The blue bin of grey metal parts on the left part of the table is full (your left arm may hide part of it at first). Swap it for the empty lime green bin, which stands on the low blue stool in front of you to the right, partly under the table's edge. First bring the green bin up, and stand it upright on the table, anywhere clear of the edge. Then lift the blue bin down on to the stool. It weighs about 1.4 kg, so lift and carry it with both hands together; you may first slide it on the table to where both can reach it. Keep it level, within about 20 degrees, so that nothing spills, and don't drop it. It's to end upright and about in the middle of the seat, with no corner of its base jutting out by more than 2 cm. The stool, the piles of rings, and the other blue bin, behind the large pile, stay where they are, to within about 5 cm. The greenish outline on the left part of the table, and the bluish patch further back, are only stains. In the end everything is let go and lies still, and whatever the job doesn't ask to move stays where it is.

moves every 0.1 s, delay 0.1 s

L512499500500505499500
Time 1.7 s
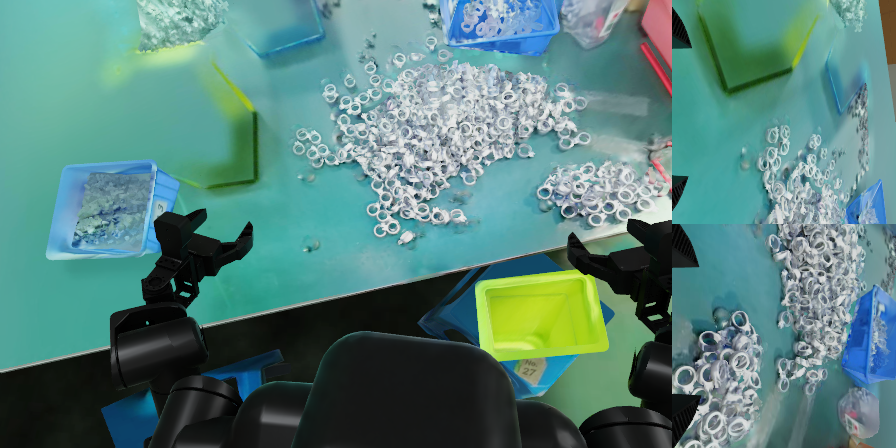C572 R592700303485561578598498520095e583685183 L421698315523557579595503470095e419688194

L524498499499510499500
L539498497498515498500
L550497495498519498500
L555496493498521499494
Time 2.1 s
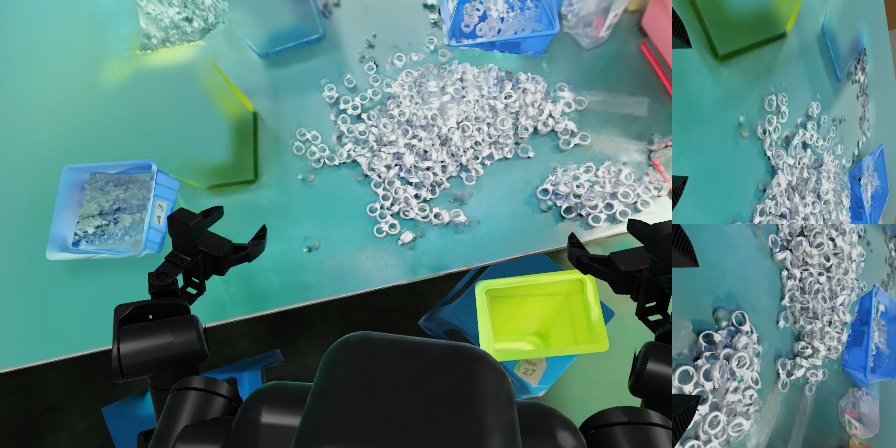C572 R592700303485561578598498520095e583685183 L430697315534558574591500458095e416687195

L556496490498521499494
L558497487497521499492
L558498485497521500495e477493523
L558499484498521501495e479494525
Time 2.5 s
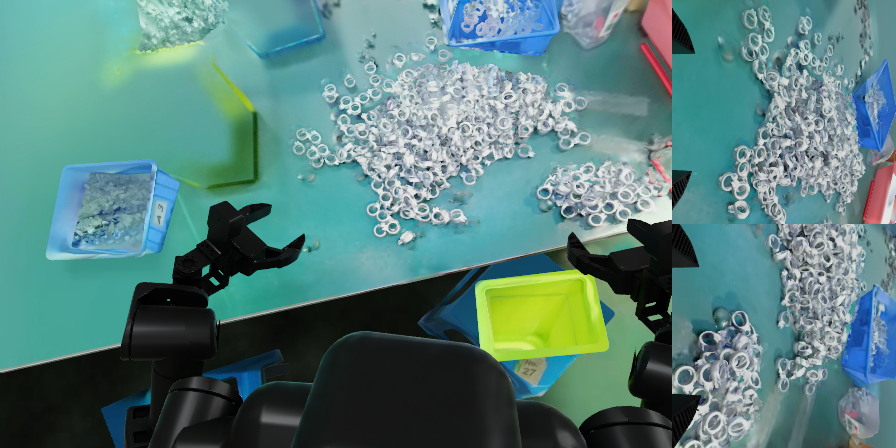C572 R592700303485561578598498520095e583685183 L456696309558560556571496430088e407685202

L556500482499520501500
L558501480499520500495
L557502478498519501500
L555504477498518502494
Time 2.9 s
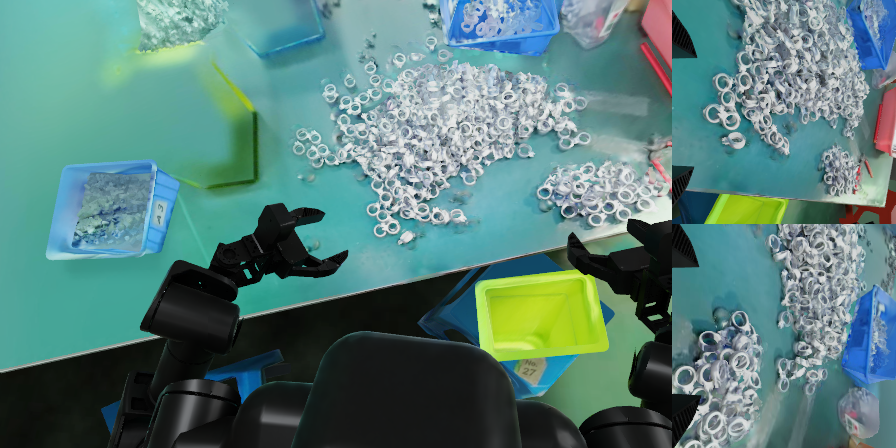C572 R592700303485561578598498520095e583685183 L479697301570562536549495413084e402683214

L555505477499518502500
L554508475499518502495
L553510474499517502500
L551514474499516502495
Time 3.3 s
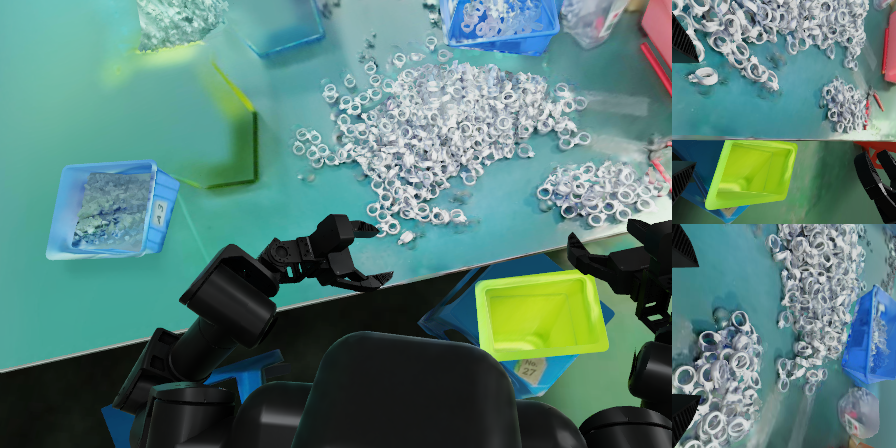C572 R592700303485561578598498520095e583685183 L502699290575564516526494404078e404684229

L550516473499515502500
L548520472500514502495
L546524471500513502500e520503524
L543529470500511502495
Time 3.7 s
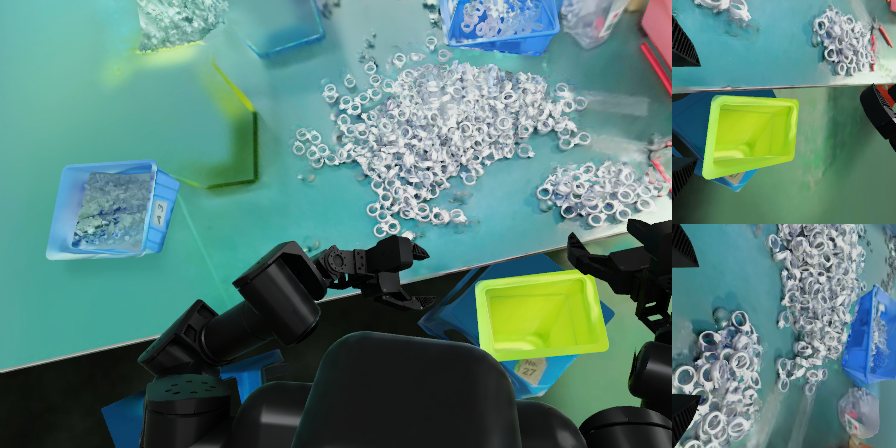C572 R592700303485561578598498520095e583685183 L519705280575566502508494400074e410685239

L540532470500509502500
L537536468501506502494
L535538468502505501500
L532541466502503500495
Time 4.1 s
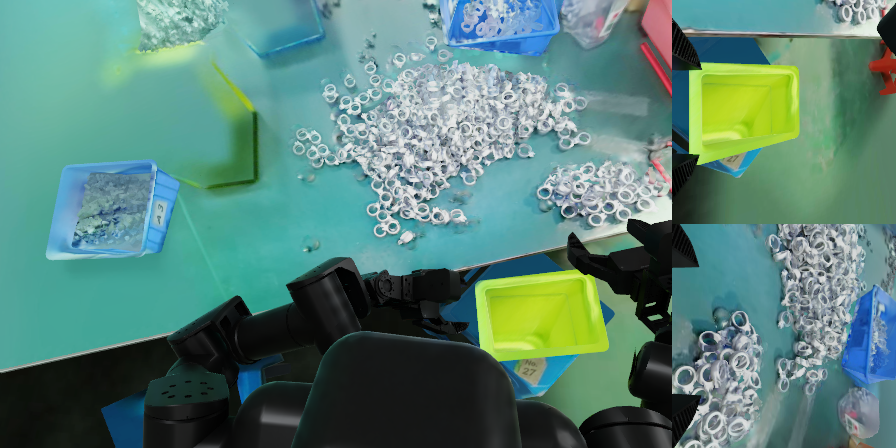C572 R592700303485561578598498520095e583685183 L538720267573568494495497400068e419688242

L528543467502501500500
L526545465503499500495
Re500500500 L515528478e508505488
Re500500500 L504510487e501500502
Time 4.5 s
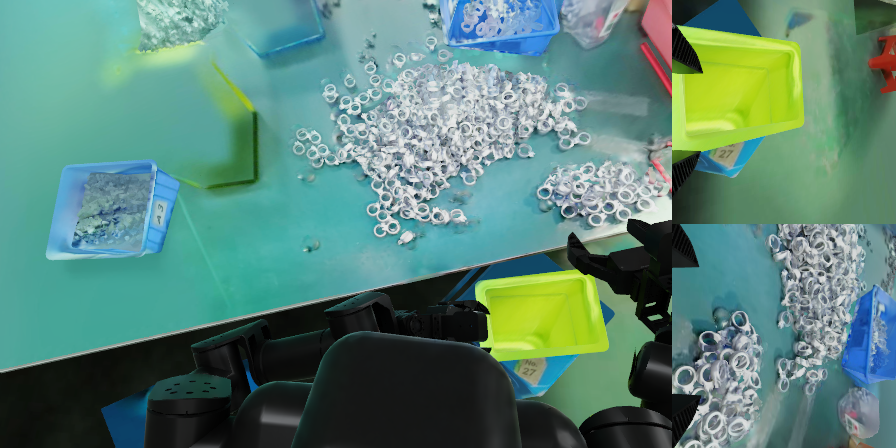C572 R592700303485561578598498520095e583685183 L549736255574568498495502400063e424692236

Re500500500 Le498497510
Re500500500 Le497497511
Re500500500 Le498496511
Re500500500 Le498496510
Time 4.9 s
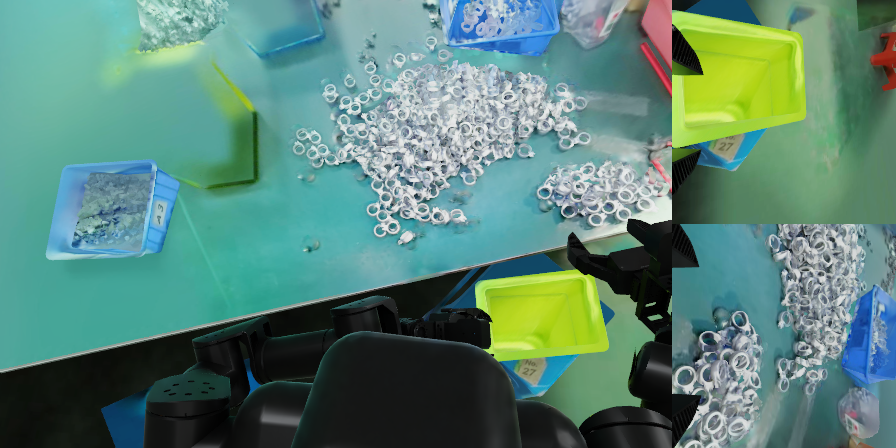C572 R592700303485561578598498520095e583685183 L549737254574568497495501400062e425692238

L509519488502499500500
Re500500500 L509519489e505502498
Re500500500 L504511487e502499506
Re500500500 Le499496513
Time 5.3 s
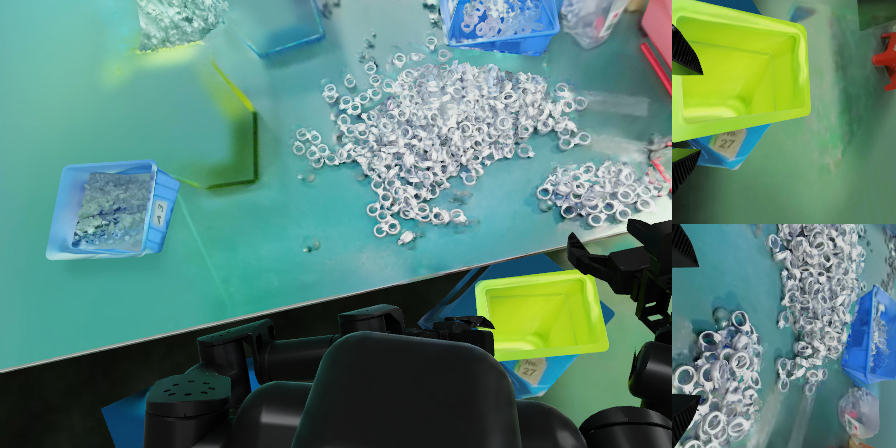C572 R592700303485561578598498520095e583685183 L551742251574568499496503400062e425692237

Re500500500 Le498495514
Re500500500 Le498495514
L505514493503498500500
Re500500500 L506513492502498500500e504501502
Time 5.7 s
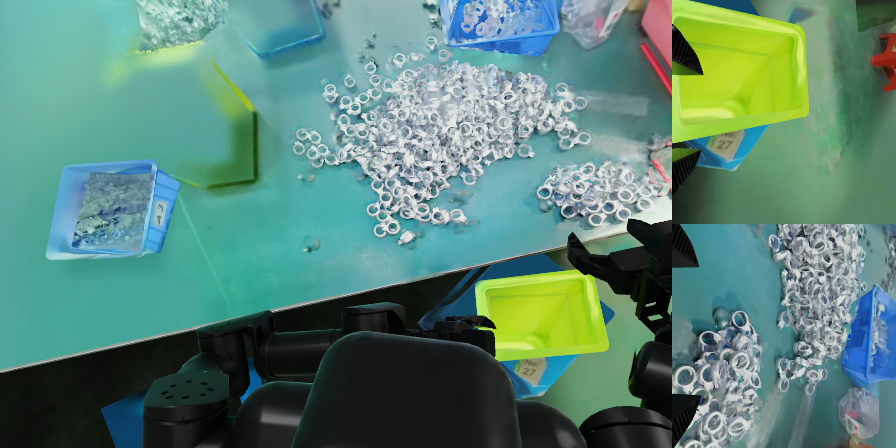C572 R592700303485561578598498520095e583685183 L552742251574567501497505400062e425691241

Re500500500 L502507489e502498508
Re500500500 L501499502e500495515
Re500500500 Le499495515
Re500500500 Le499494515
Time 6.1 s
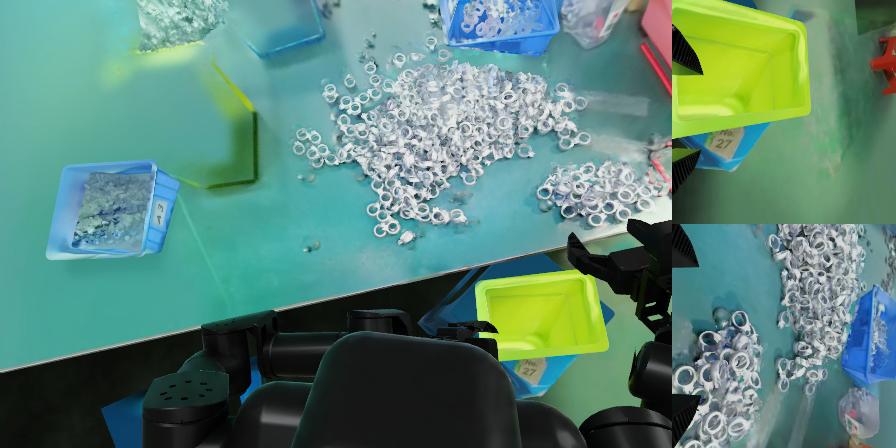C572 R592700303485561578598498520095e583685183 L554745249574567501497505400062e426691242

L505514492502498500500
Re500500500 L506514492503498500494e506501502
Re500500500 L502507490499500500494e503498508
Re500500500 Le501495515
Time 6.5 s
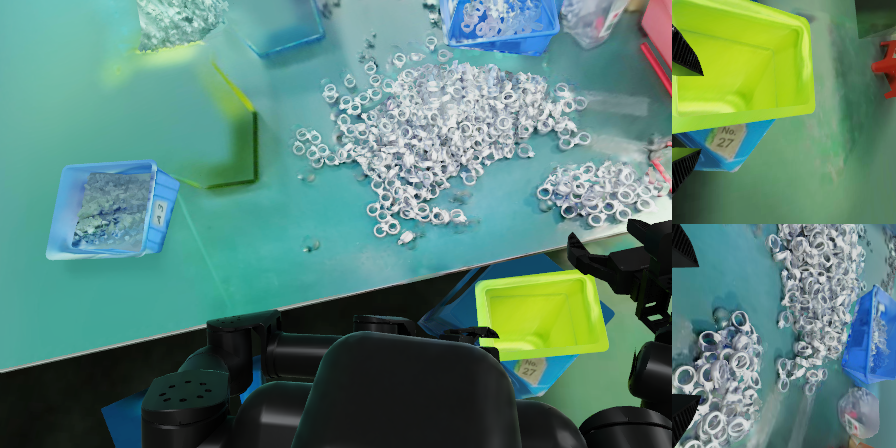C572 R592700303485561578598498520095e583685183 L555748246574567504499507400059e428690244

Re500500500 L499500502e501494516
L502507497501499501500
Re500500500 L502507498e504498507
Re500500500 L502502496e502496510
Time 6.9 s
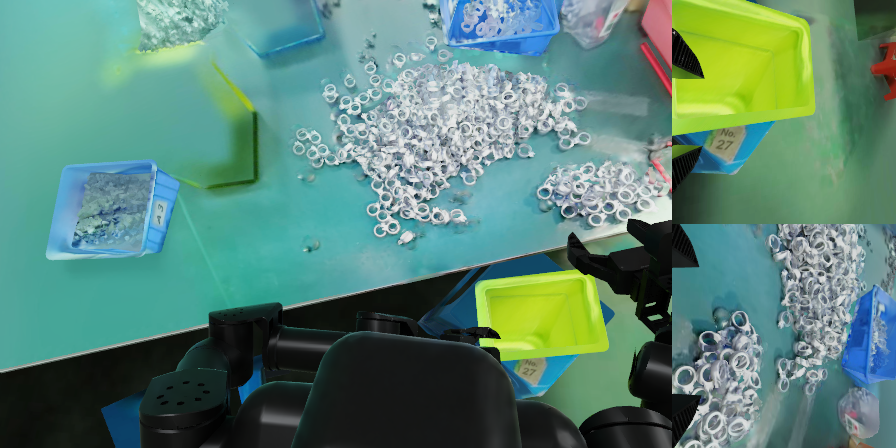C572 R592700303485561578598498520095e583685183 L555749246574567505499508400056e428689247

Re500500500 Le501494514
L503505497501499499500
L502506497
L500504496
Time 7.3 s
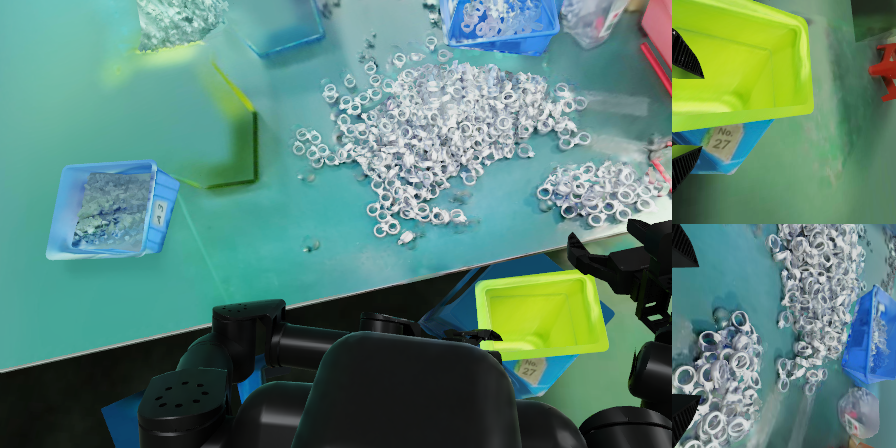C572 R592700303485561578598498520095e583685183 L556750246575566506500509400056e429689249

hold
hold
hold
hold
hold
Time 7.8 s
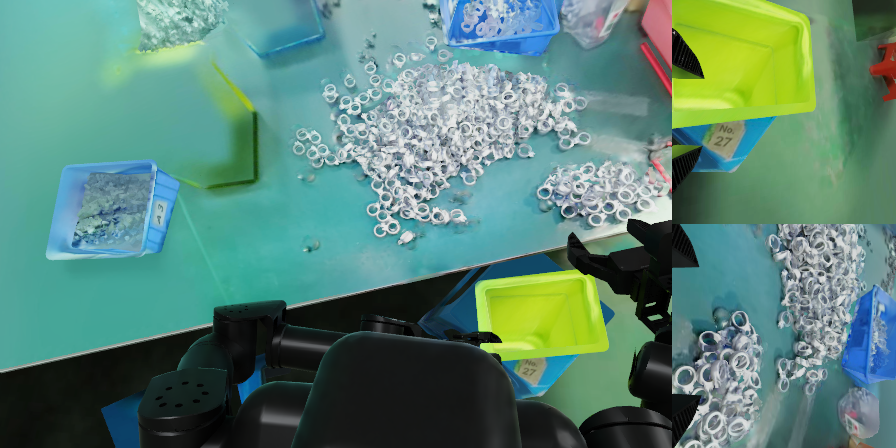C572 R592700303485561578598498520095e583685183 L556751245575566506500509400056e429689249

hold
hold
hold
hold
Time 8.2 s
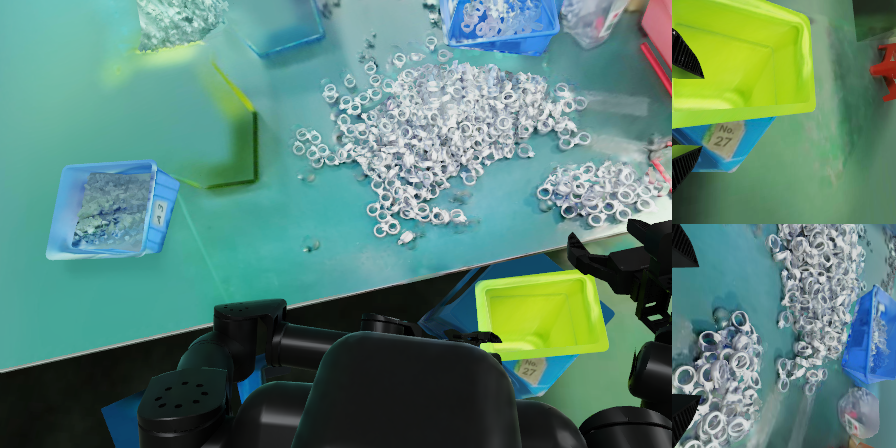C572 R592700303485561578598498520095e583685183 L556751245575566506500509400056e430689249

L508505502
L515511504500499501500
L521522505
L523531506
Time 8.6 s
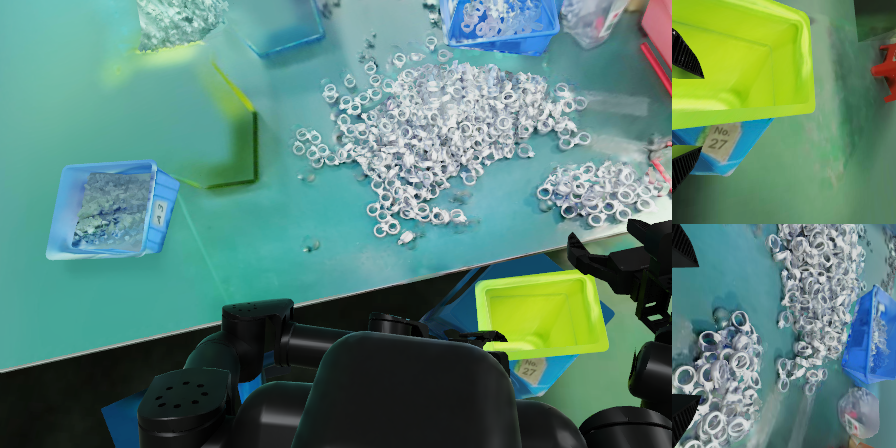C572 R592700303485561578598498520095e583685183 L561754246574567506501509400056e435690249

L518539505
L514542504
L508536503e519506485
L504527502e514505485
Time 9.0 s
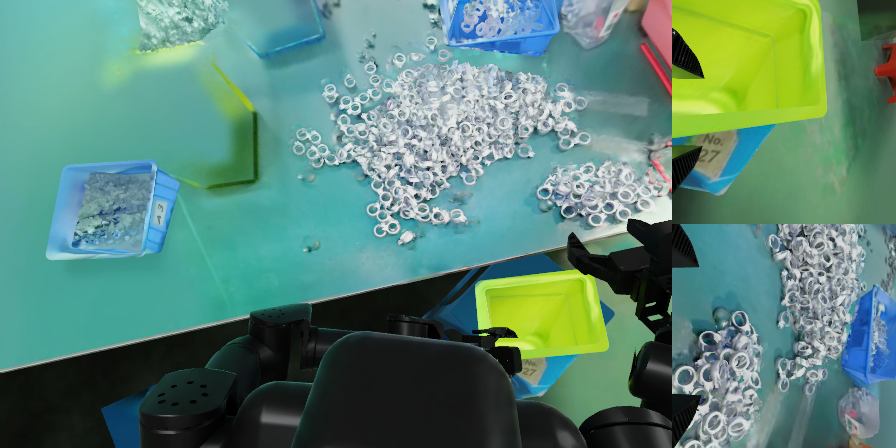C572 R592700303485561578598498520095e583685183 L569766248575566507501509400056e445691247

L502517500499498501488
L502510501499499500488
L501504500500500500460
L499502501500500500460
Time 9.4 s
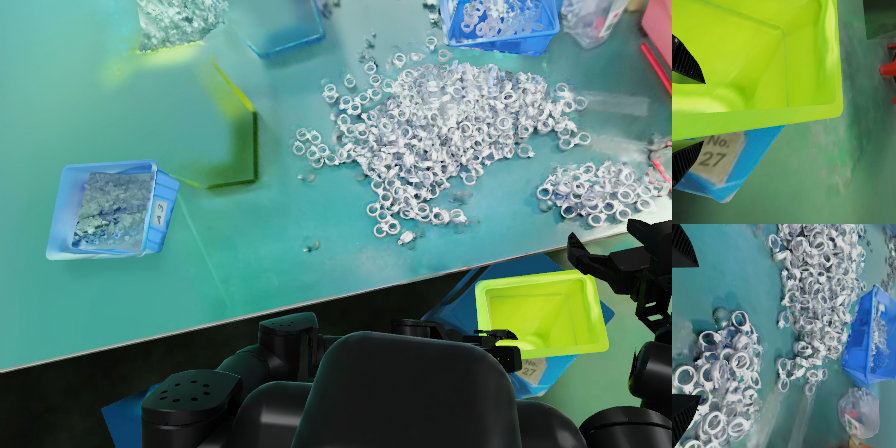C572 R592700303485561578598498520095e583685183 L570774248574567507502508400043e449693242

L500499500500500500462
L500500500500500500480
L500500500500500500488
L500500500500500500488
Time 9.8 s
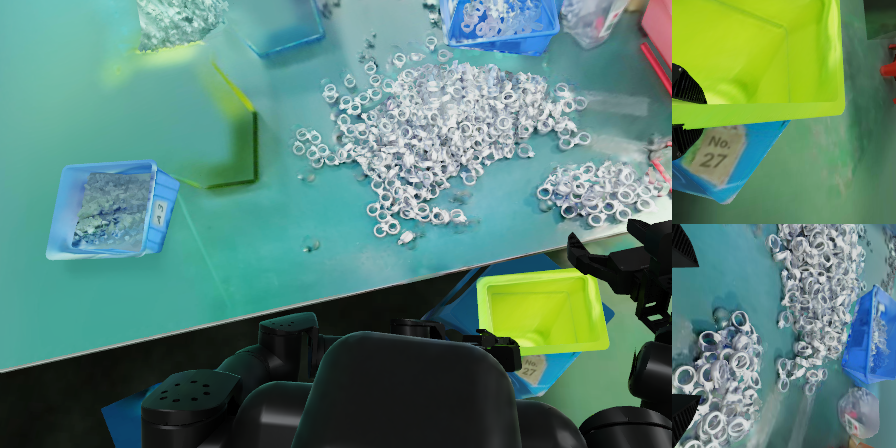C572 R592700303485561578598498520095e583685183 L570775248574567507502508400012e449693242

L500500500500500500488
L499491499
L498481499
L497465496497500498490
L496454494494501497490
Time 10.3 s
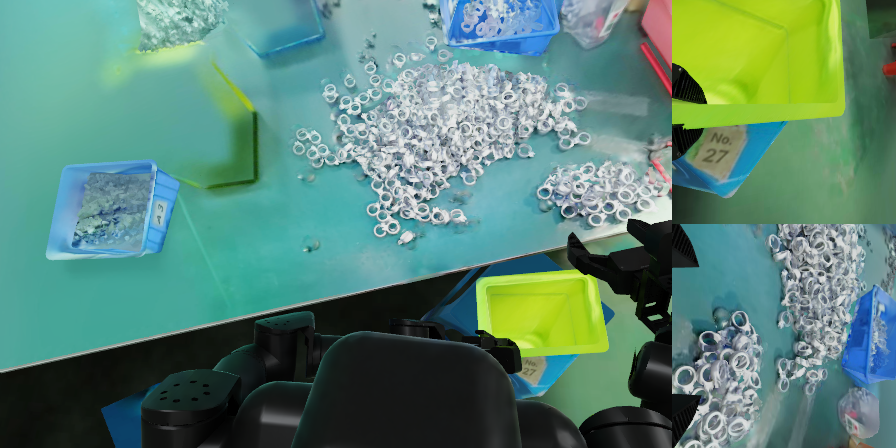C572 R592700303485561578598498520095e583685183 L569772247573568506501508400012e447693243

L494450493494501497490
L492450494495501497490e479499500
L493458495495501497490e483499498
L494466496496500498490
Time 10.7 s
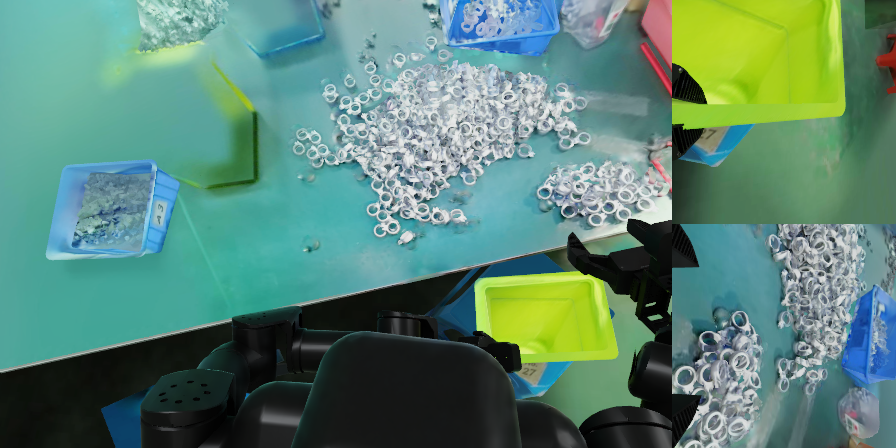C572 R592700303485561578598498520095e583685183 L565753244574567499500498400012e438692245

L497481498
L501491500
L501497501
L501497501
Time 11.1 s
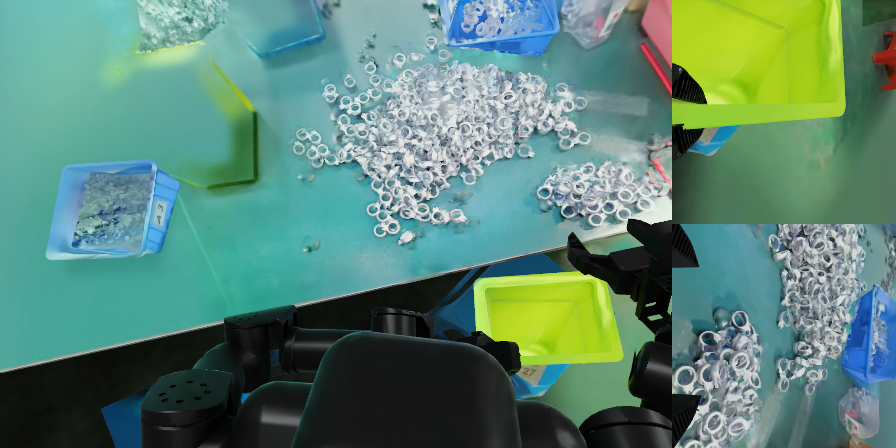C572 R592700303485561578598498520095e583685183 L563747243575566497500496400012e435691245

L500498501
hold
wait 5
L498486497495501499490
L495473495490501499490
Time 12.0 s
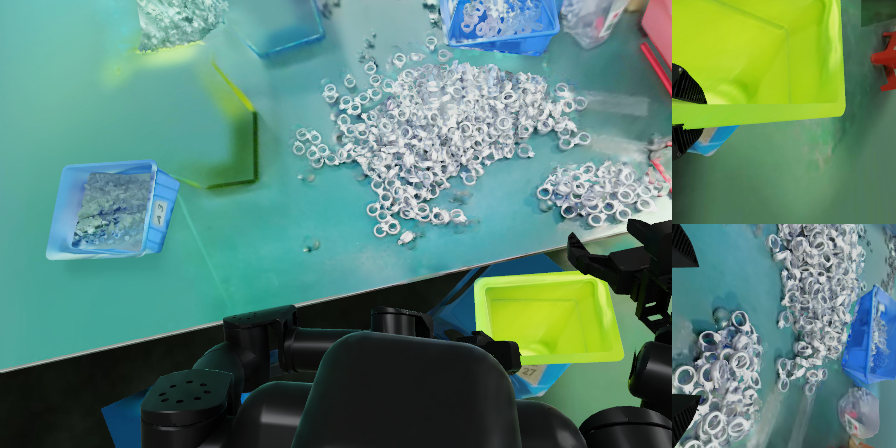C572 R592700303485561578598498520095e583685183 L563745243575566495499494400012e435691245

L488457495487501498490
L481447493485501498490
L474445493487501499490
L470447495489501499490
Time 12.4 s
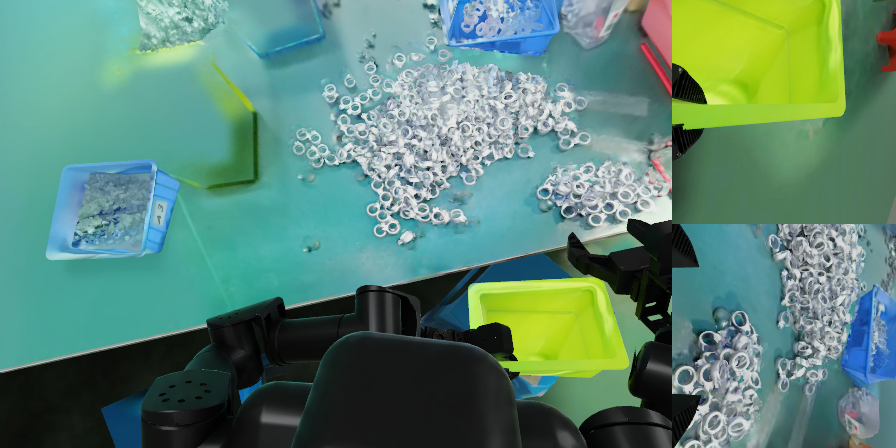C572 R592700303485561578598498520095e583685183 L556728239575563481497474403012e430690246

L464453498491501499490
L460456501493500500490
L456460506496499501490e483498492
L455461510
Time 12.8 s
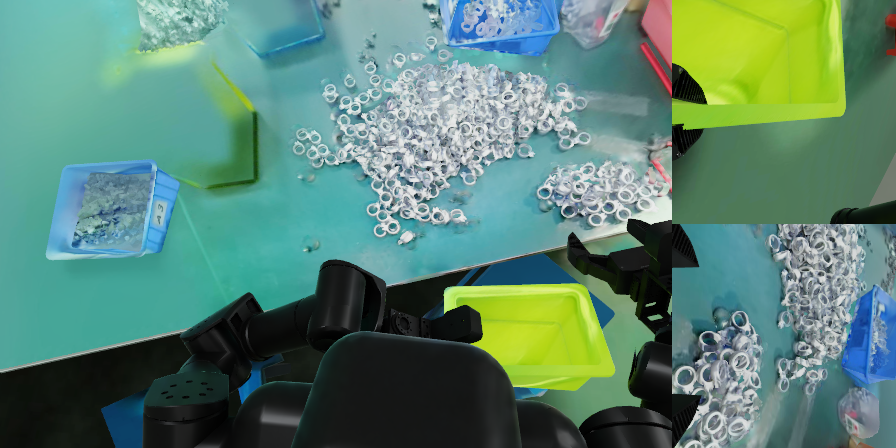C572 R592700303485561578598498520095e583685183 L543711237574561472496462408012e424689244

L454466518501496500490
L455467522503494500490
L457471531505492500490e457474512
L459474538506492501490e447463514
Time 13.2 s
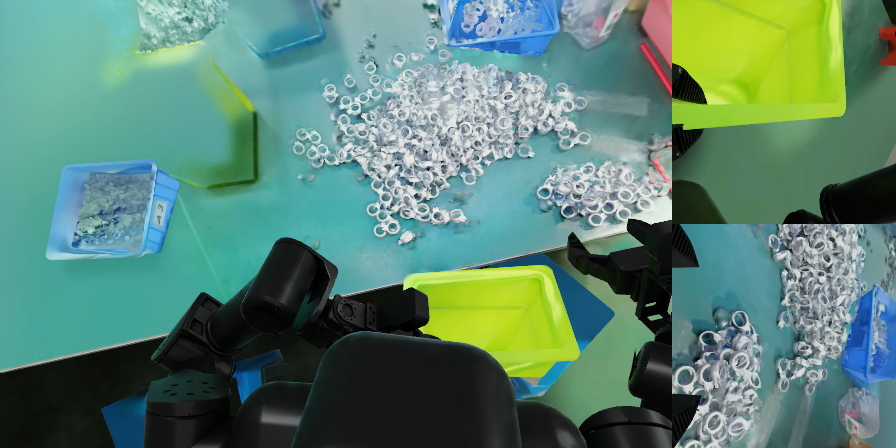C572 R592700303485561578598498520095e583685183 L522694244576560476500462407012e413685243

L461477544507490501490
L464478548508489500490
L467482549509488501490e459464492
L469484551509487501490e460461491
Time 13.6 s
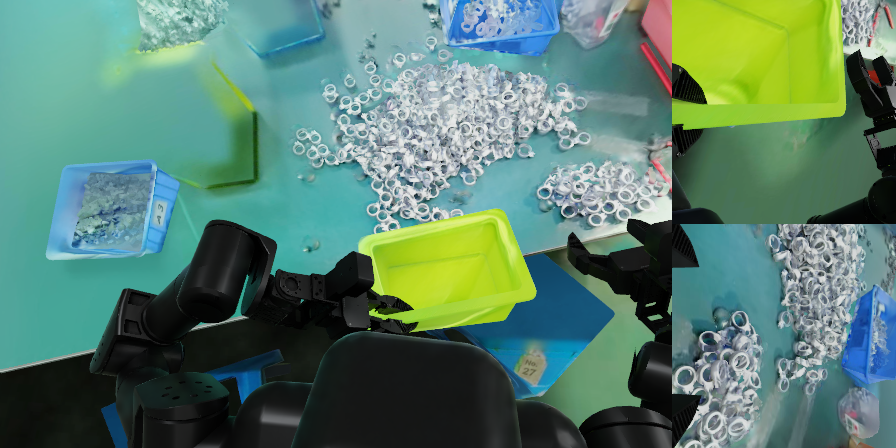C572 R592700303485561578598498520095e583685183 L508685259578562490511470405012e397674245

L468489553509487502490
L470491554509487502490
L470494554508487502490e483479490
L469496554507486502490e484480491
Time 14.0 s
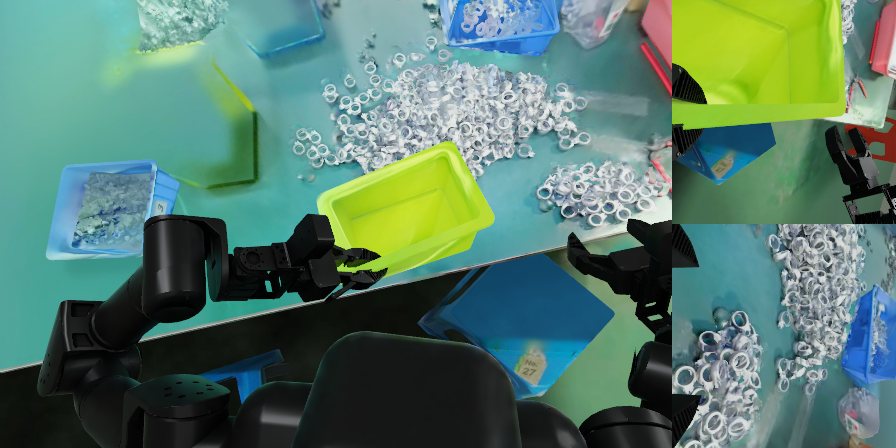C572 R592700303485561578598498520095e583685183 L495679284576563516531485406012e384661242

L467501553506486504490
L467504553506487504490
L465506553505487504490
L464509550504487503490
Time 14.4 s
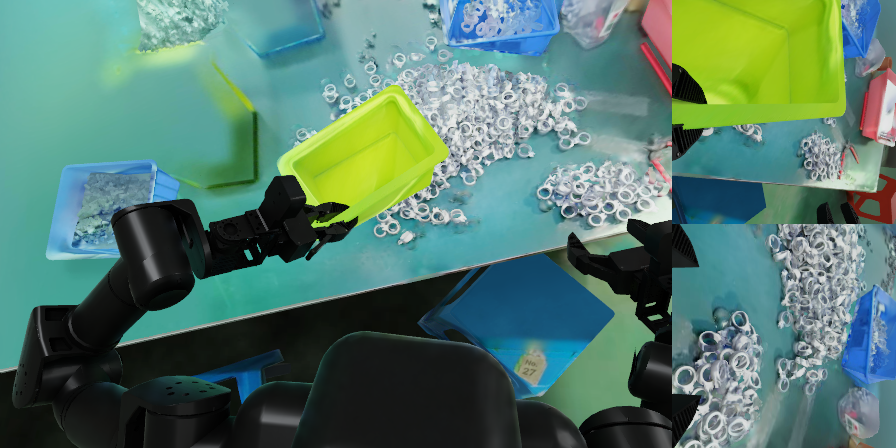C572 R592700303485561578598498520095e583685183 L484678304569563534547496412012e380656239

L463512549504488503490
L462515547503488504490
L462518545501488504490
L461518545501488504490
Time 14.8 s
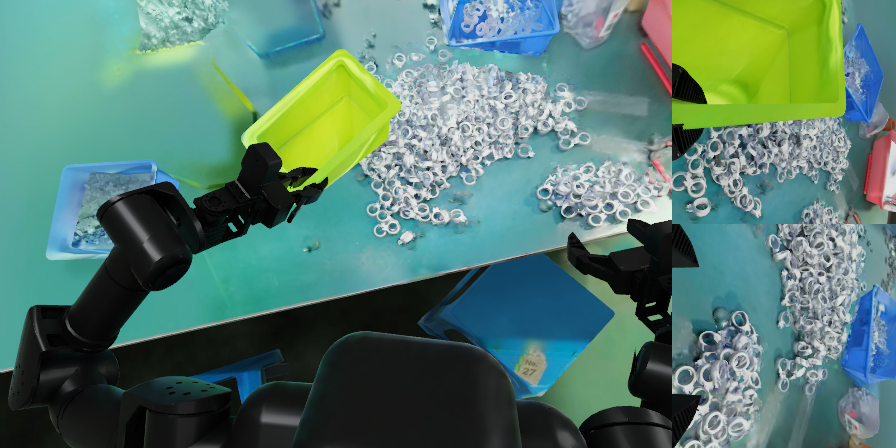C572 R592700303485561578598498520095e583685183 L468683327557564551564505423012e380655239

L461519545501488504490
L461520544500488503490
L460520543500488503490
L459520542500488503490e511511512
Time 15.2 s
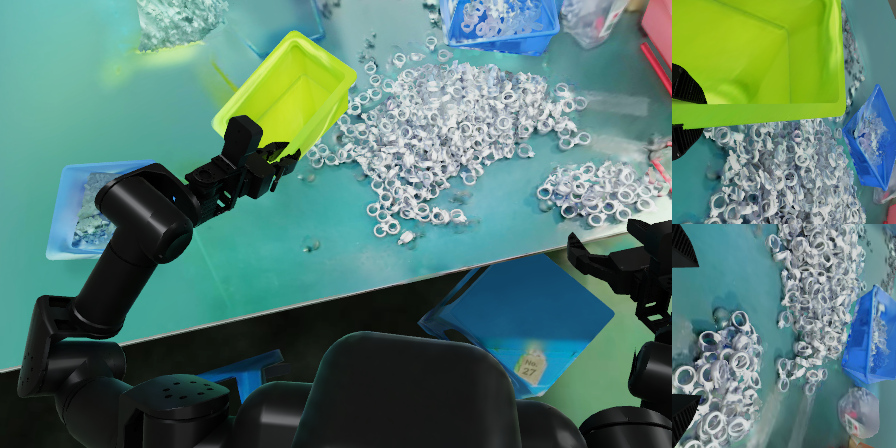C572 R592700303485561578598498520095e583685183 L452691346544566561575510435012e382657242

L460522541500488502490e513513513
L461524540499488502490
L460528539498488502490
L461529538499488501490
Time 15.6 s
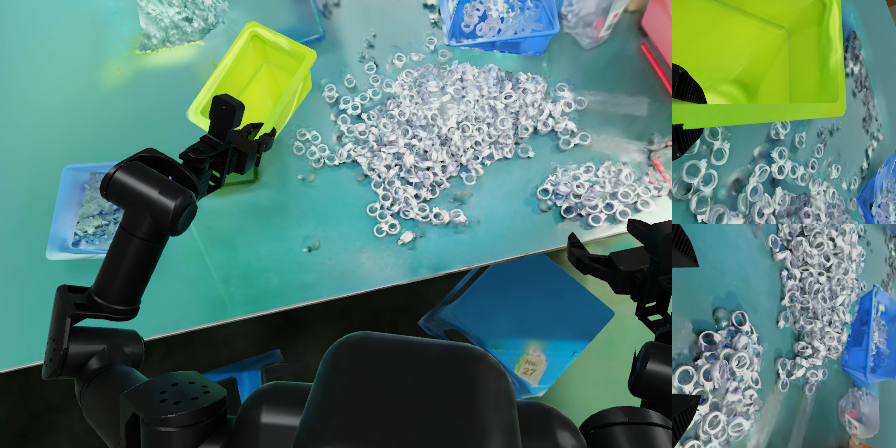C572 R592700303485561578598498520095e583685183 L436700363530567568585514449012e387661248

L466529531498489500490
L472528525498491500490
L479522519499493500490
L484520514499495500490
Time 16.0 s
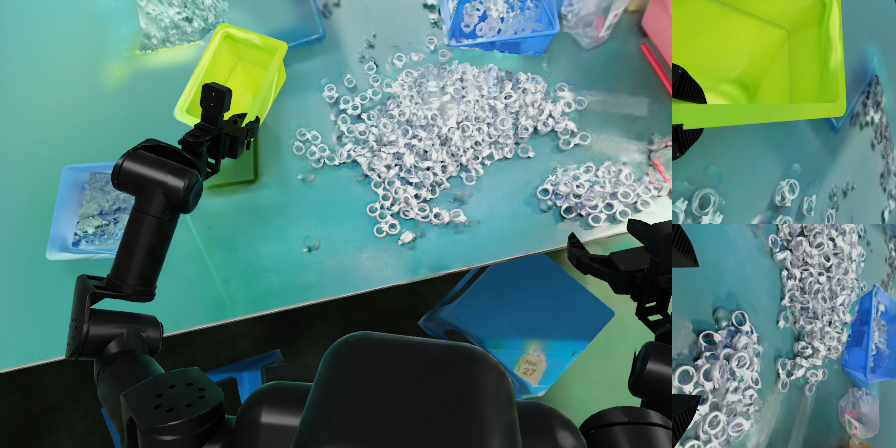C572 R592700303485561578598498520095e583685183 L423710376520568570591513461012e392664254

L489513509499497500490
L493509505
L497504503
L499502500
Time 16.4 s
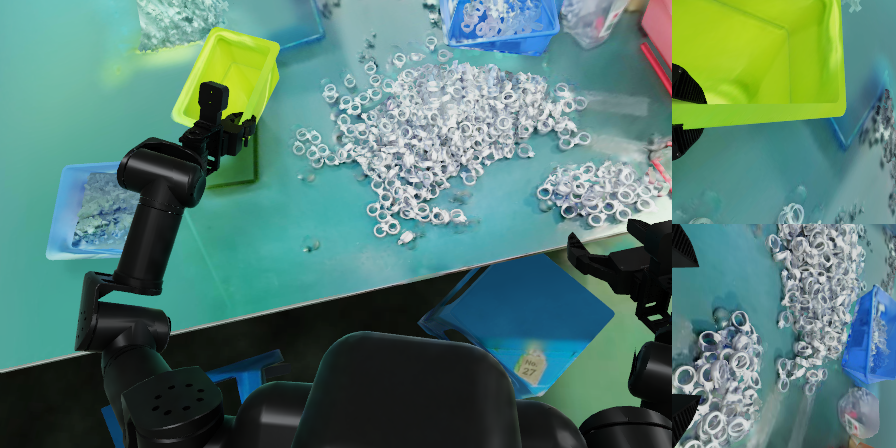C572 R592700303485561578598498520095e583685183 L419715379517569571593513465012e394664256

hold
hold
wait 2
L499502500500499500539
L499503500500499500539
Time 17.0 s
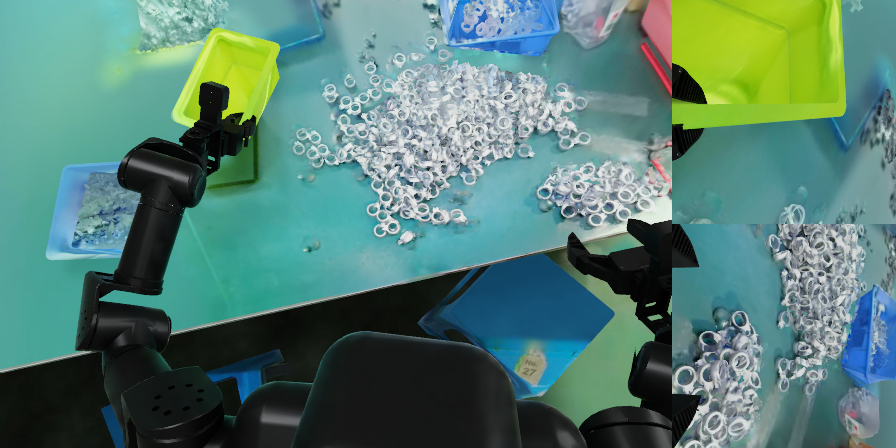C572 R592700303485561578598498520095e583685183 L419715380517569571593513465014e395664256

L501504499499500500533
L500504499499500500515
L499491494
L499478489
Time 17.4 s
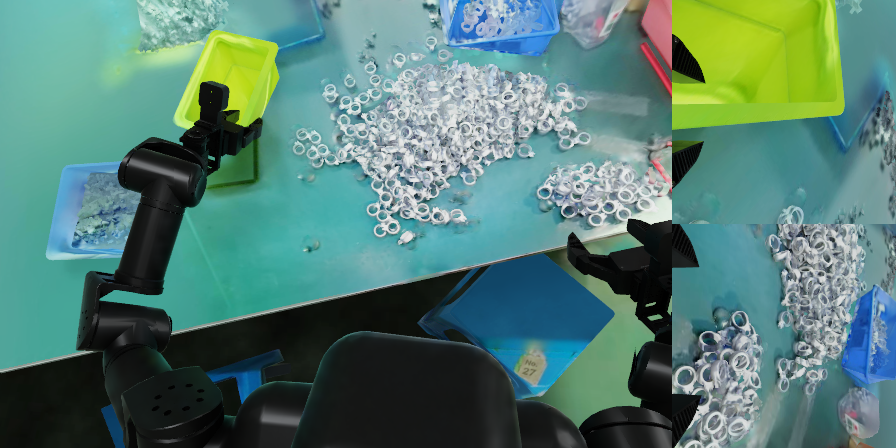C572 R592700303485561578598498520095e583685183 L419715379517569570593513465049e394664255

L496464478501498499500
L495460467501497499500
L484469458501496499500
L474479454500494498500
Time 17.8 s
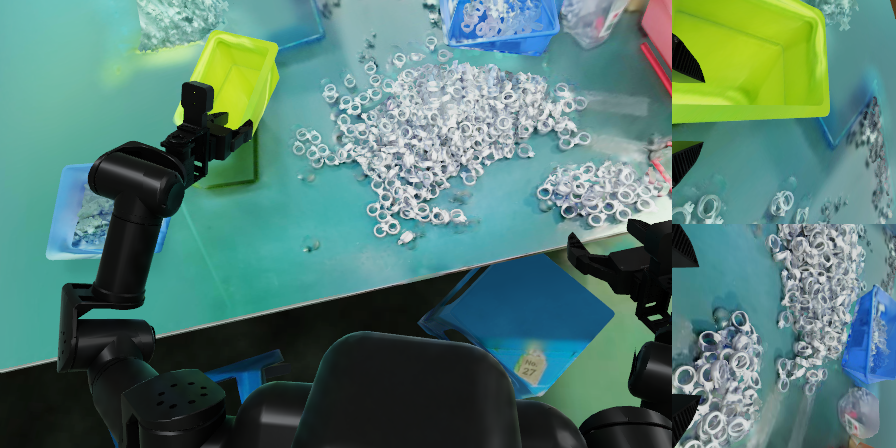C572 R592700303485561578598498520095e583685183 L418700369516568572594511468049e388662248

L465491451498493498500e486502456
L463493452498494499500e489502455
L462497451498494499500
L462498452498494498500
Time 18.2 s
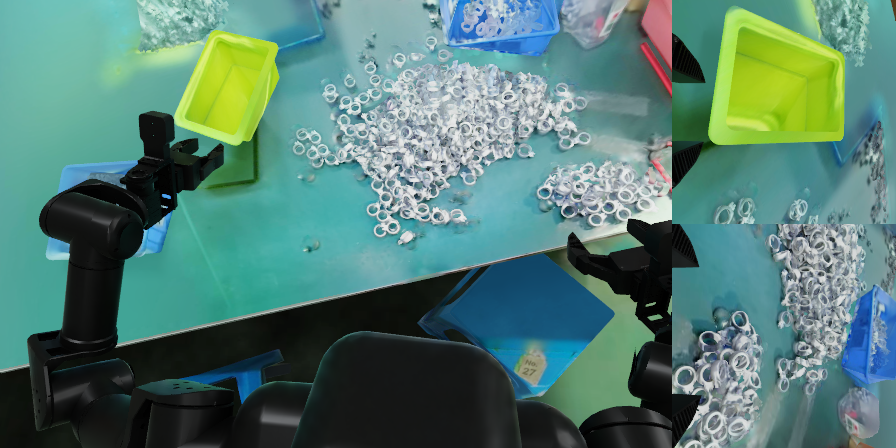C572 R592700303485561578598498520095e583685183 L404695350512568572597508477049e382663231

L461502451497494498500
L461502451497494498500
L460502452497493499500
L460503452498493499500
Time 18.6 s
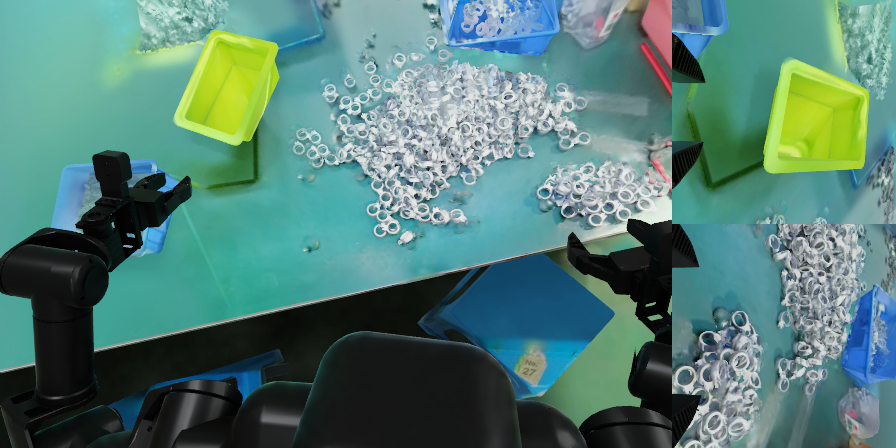C572 R592700303485561578598498520095e583685183 L388694332508570571599505484049e381662212

L461503452498494498500e505489452
L461504451498494498500e507486454
L466503456498495499500
L471504461498496499500
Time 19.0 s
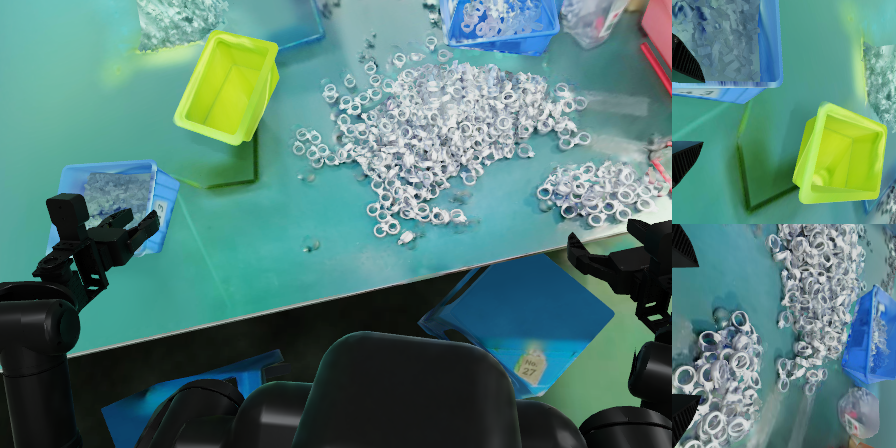C572 R592700303485561578598498520095e583685183 L373694313505571570600502492049e383659195

L480502473498497499500
L485503480498497500500
L492503490
L497503495
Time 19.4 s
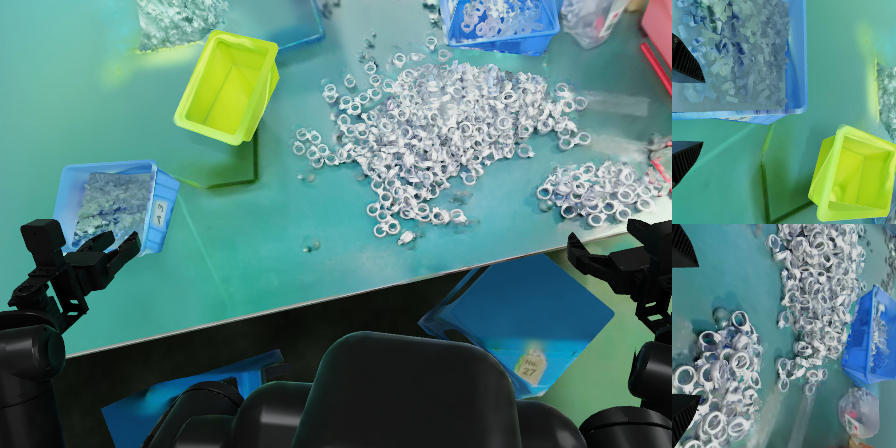C572 R592700303485561578598498520095e583685183 L365694304502572569600501495049e386656186

L500502498
L499502499
L499502499
L499502499
L500502499
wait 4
L501506505
L503511511500499499500
L505520515
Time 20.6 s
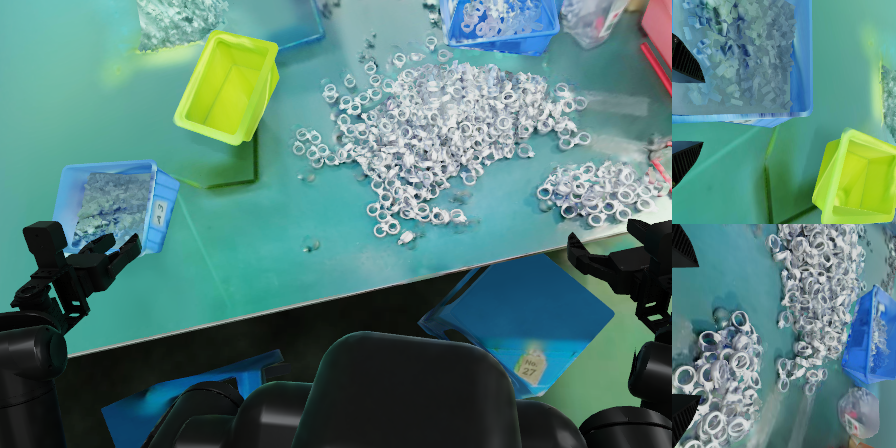C572 R592700303485561578598498520095e583685183 L365696304502573569600501497049e386657186

L506527516
L505533513
L503533512
L502527508
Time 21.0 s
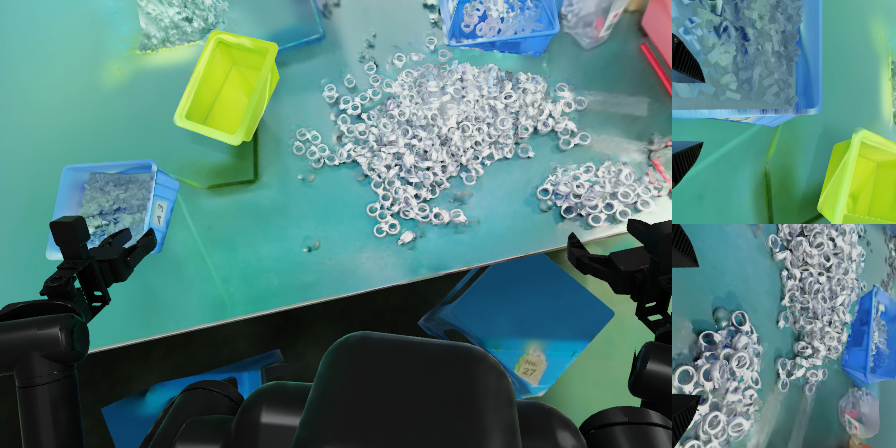C572 R592700303485561578598498520095e583685183 L366708310502572569600500497049e386660190

L502520506
L501511505501500500490
L500506503501500500490
L500502502500500500460
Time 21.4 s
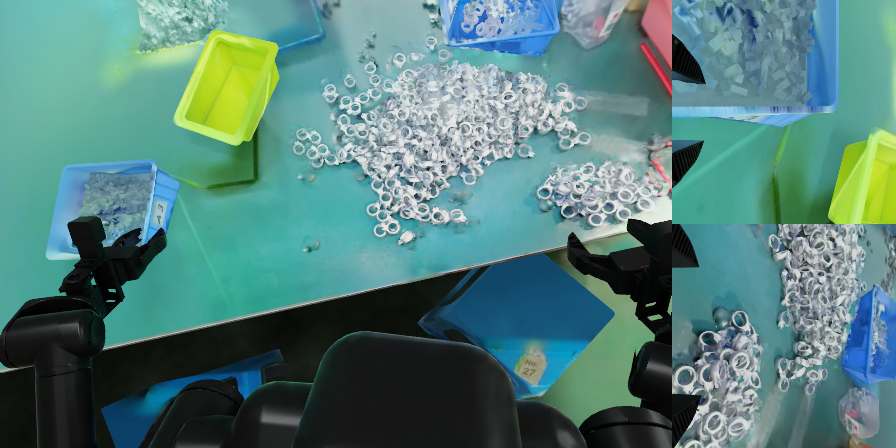C572 R592700303485561578598498520095e583685183 L367715312502572569600500497045e387662191

L500500501500500500460
L500498501500500500468
L499498501500500500486
L499498501500500500487
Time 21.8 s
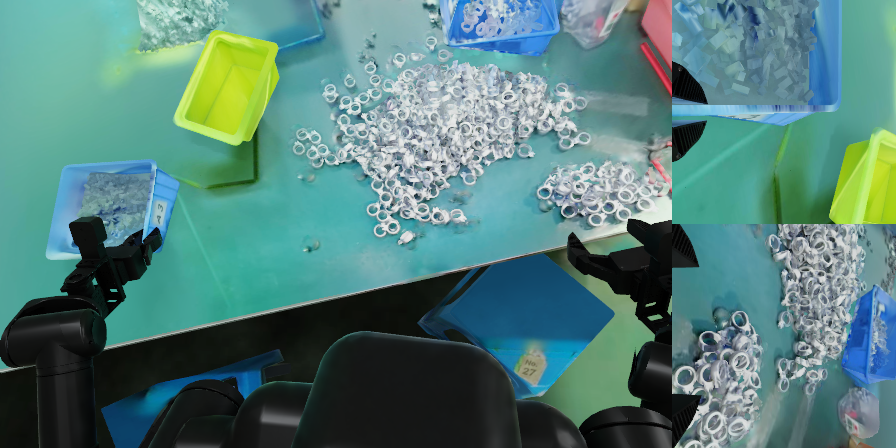C572 R592700303485561578598498520095e583685183 L367716312503572569600500497014e387662191

L499499501501500500486
L499499501
hold
hold
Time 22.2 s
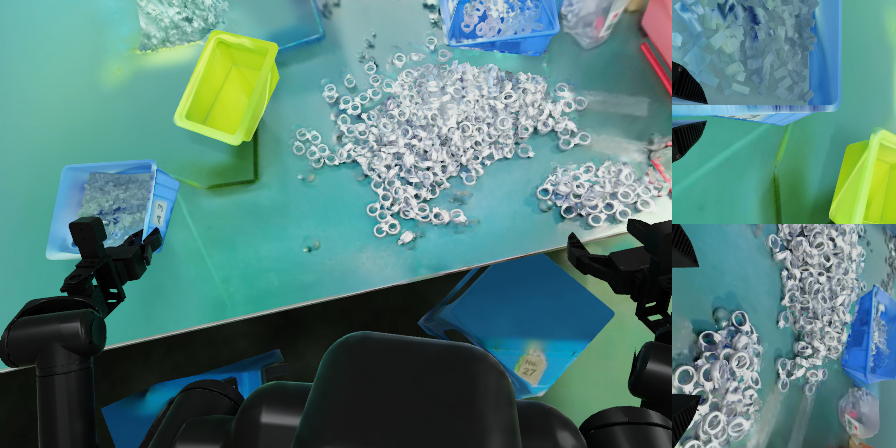C572 R592700303485561578598498520095e583685183 L367716312503572569600499497014e387662191

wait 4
R489500504496500500500 L504499495500503501490
R479500508492500501500 L508498489500506501490
R465496516493496501500 L517498480500510500490
R475496512496497500500 L515498486500507499490
